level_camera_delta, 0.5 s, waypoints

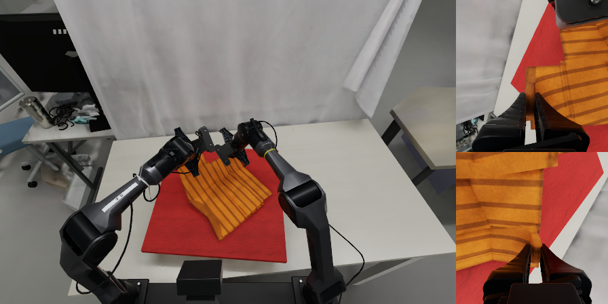R -17 706 562, -32 89 32, -56 -45 70, 12. L -146 615 497, -5 78 62, 36 59 -72, 11. Camera 889, -2 78 63, 100 3 0

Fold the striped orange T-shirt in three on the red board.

R526393515524526513488 L501397522533524522489
